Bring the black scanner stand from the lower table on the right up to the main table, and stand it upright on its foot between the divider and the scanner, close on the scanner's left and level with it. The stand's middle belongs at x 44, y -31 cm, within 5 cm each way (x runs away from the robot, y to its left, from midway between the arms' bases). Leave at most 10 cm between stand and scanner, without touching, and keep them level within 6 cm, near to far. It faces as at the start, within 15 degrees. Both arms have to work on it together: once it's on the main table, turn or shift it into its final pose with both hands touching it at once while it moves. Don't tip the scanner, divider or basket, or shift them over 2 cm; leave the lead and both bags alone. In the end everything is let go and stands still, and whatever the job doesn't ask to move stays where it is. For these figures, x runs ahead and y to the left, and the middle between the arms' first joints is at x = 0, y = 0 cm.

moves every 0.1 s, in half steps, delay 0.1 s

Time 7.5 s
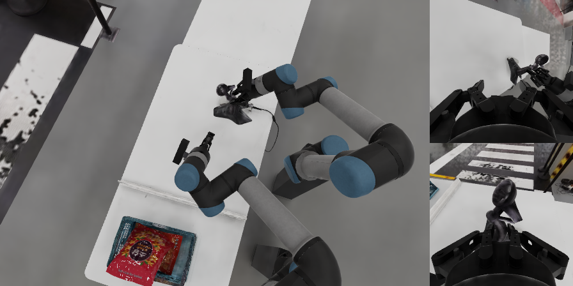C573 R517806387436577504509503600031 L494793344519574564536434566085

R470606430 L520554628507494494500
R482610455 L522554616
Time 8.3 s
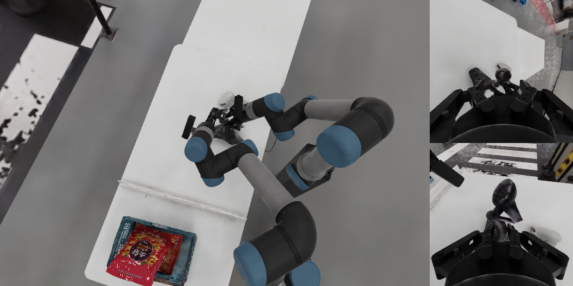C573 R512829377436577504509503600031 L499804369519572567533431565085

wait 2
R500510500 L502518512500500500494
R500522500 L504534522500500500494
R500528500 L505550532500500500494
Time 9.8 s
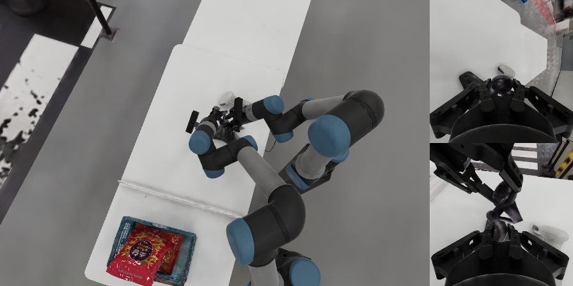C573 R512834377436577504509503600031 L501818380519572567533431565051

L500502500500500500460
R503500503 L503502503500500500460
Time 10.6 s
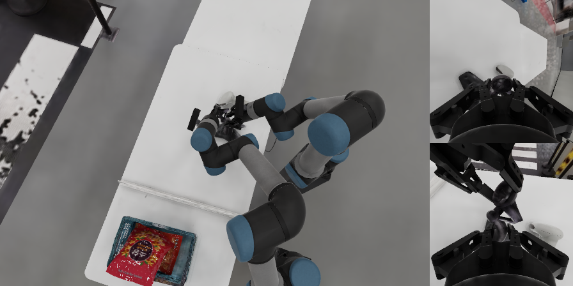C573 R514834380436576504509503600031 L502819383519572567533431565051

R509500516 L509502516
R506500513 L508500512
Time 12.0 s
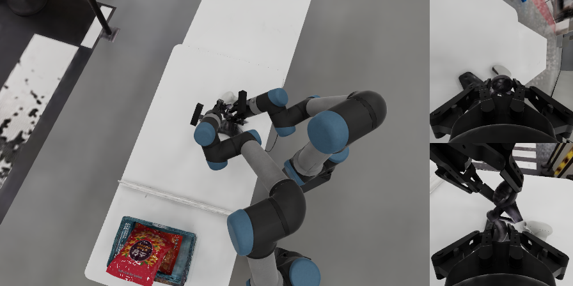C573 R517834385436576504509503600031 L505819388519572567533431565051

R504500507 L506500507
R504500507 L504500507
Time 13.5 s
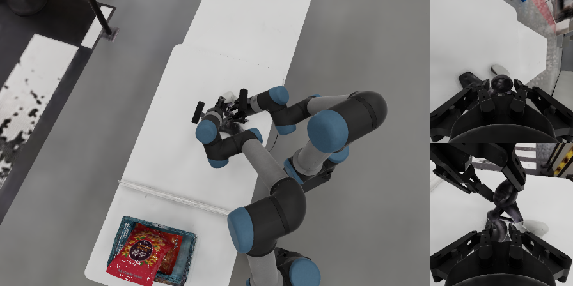C573 R518835387436577504509503600049 L507819390519572567533431565071

R521474500500500492516 L495484483500500500514
R537452497499500482505 L491468469
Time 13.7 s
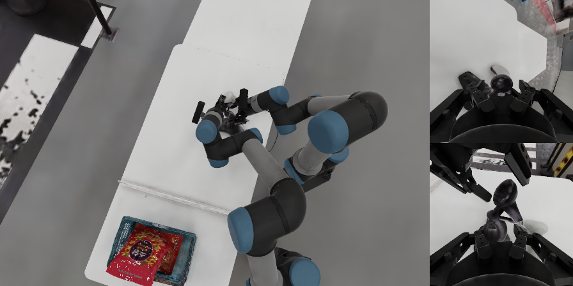C573 R518834387436577504509503600063 L507819390519572567533431565083

R556420498499500469500 L486448452
R560408499498498459500 L481438443
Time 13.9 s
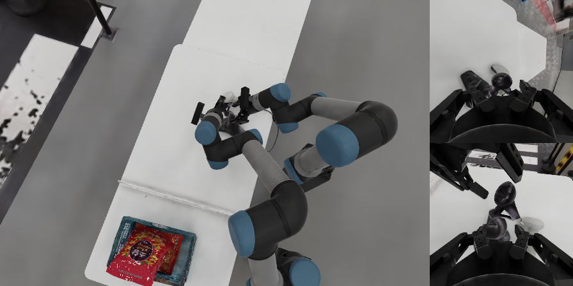C573 R523828386444583503509503600066 L506815386519572567533431565085

R552414499498498465500 L479432437
R539428497499498475500 L479434437
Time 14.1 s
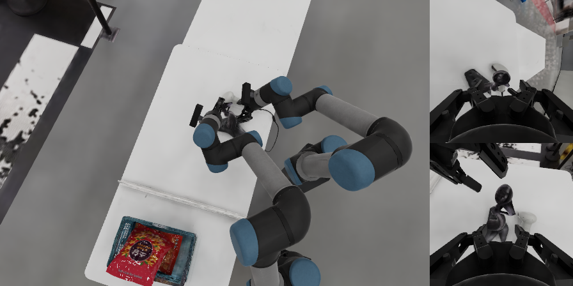C573 R528821386452588502509503600066 L505810383519572567533431565085

R520462498501500489500 L484446448
R508482500 L487458458
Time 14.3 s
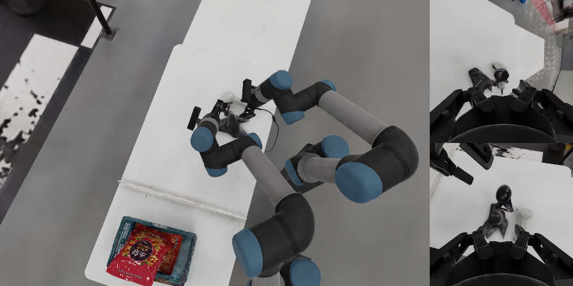C573 R531816386458591501509503600066 L503805378519572567533431565085

L491478478
L494490487
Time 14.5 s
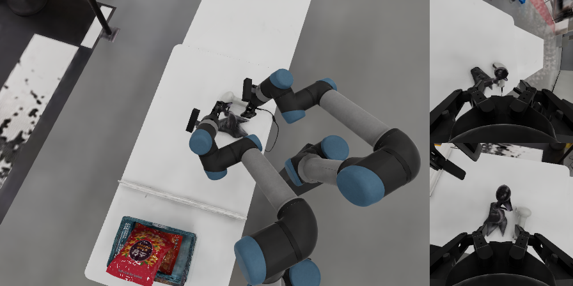C573 R531815386459591502509502600066 L503801374519572567533431565085

L496498495
L496498495
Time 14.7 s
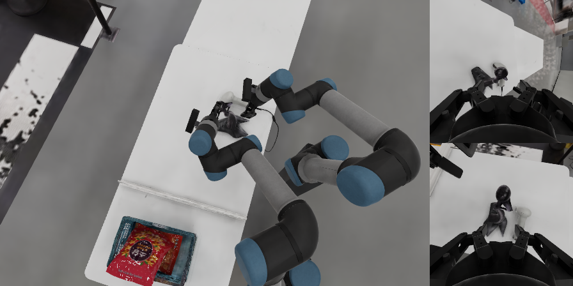C573 R531815386459591502509502600066 L502801374519572567533431565085

L496498495
L496498495
L497498497
hold
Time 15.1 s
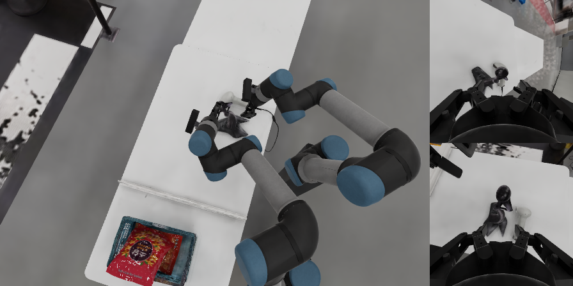C573 R531815386459591502509502600066 L502801374519572567533431565085

hold
hold
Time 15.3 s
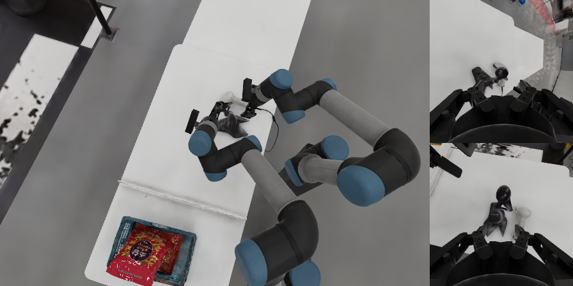C573 R531815386459591502509502600066 L502801374519572567533431565085

hold
hold
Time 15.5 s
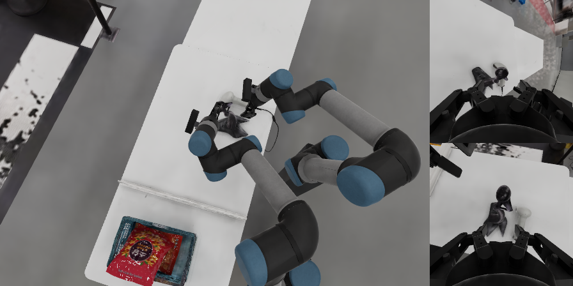C573 R531815386459591502509502600066 L502801374519572567533431565085

hold
hold
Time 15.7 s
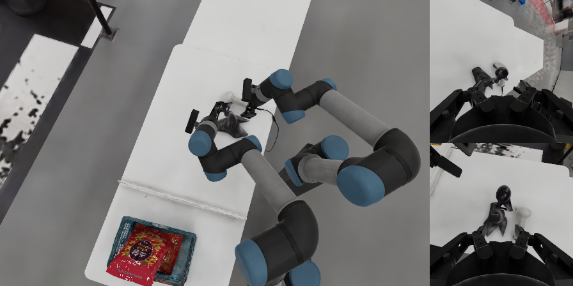C573 R531815386459591502509502600066 L502801374519572567533431565085

hold
hold
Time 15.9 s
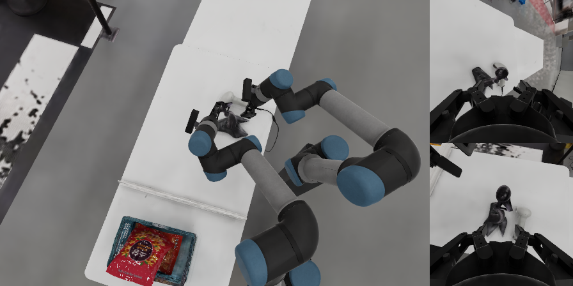C573 R531815386459591502509502600066 L502801374519572567533431565085

hold
hold
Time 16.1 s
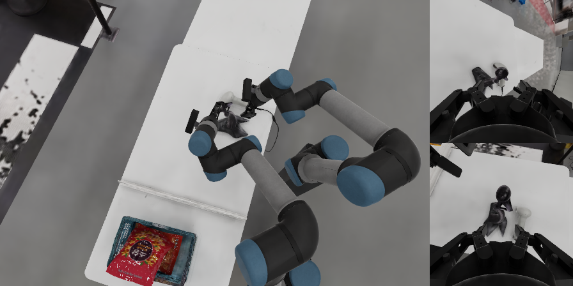C573 R531815386459591502509502600066 L502801374519572567533431565085

hold
hold
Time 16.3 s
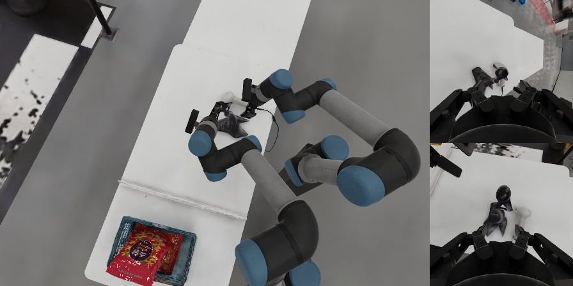C573 R531815386459591502509502600066 L502801374519572567533431565085

done
